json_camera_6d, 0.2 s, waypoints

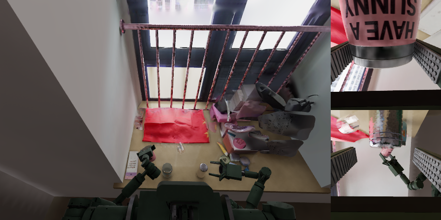R 329 432 1147, -93 -3 37, -28 71 -65, 84. L -155 316 1259, -10 0 99, -89 44 -9, 79. Camera 1304, 0 -67 -74
{"right": {"position": [0.329, 0.432, 1.147], "rotation": [0.244, 0.703, 0.668, -0.282, 0.710, -0.645], "gripper": 0.084}, "left": {"position": [-0.155, 0.316, 1.259], "rotation": [0.435, 0.899, 0.047, -0.895, 0.437, -0.090], "gripper": 0.079}}

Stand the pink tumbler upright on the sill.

{"right": {"position": [0.329, 0.432, 1.147], "rotation": [0.243, 0.703, 0.668, -0.282, 0.710, -0.645], "gripper": 0.085}, "left": {"position": [-0.151, 0.324, 1.243], "rotation": [0.316, 0.917, 0.242, -0.941, 0.336, -0.044], "gripper": 0.038}}
